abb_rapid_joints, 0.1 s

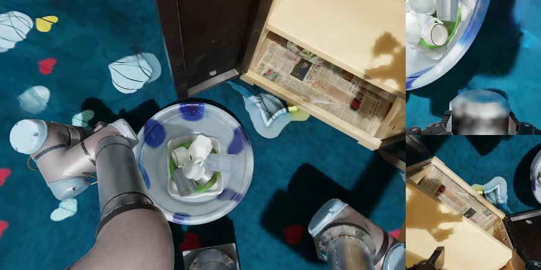R joints 45 -126 110 -93 -70 -42, 376 -274 622, 47 3 -88, -2 100 3, 88. L joints 115 -68 115 -141 -104 -4, 457 516 228, 17 -19 -97, -48 84 -25, 71. Camera 209 219 1101, 24 -4 -97, -14 -99 0
T_ROB_R: MoveAbsJ [45.0,-125.6,110.2,-93.3,-69.5,-41.5], vmax, fine, tool0;
T_ROB_R: g_MoveTo 87.5;
T_ROB_L: MoveAbsJ [115.4,-68.2,115.5,-140.9,-103.8,-4.2], vmax, fine, tool0;
T_ROB_L: g_MoveTo 71.4;

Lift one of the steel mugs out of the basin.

T_ROB_R: g_MoveTo 87.6;
T_ROB_L: MoveAbsJ [118.6,-55.0,117.6,-156.5,-101.0,1.9], vmax, fine, tool0;
T_ROB_L: g_MoveTo 31.8;
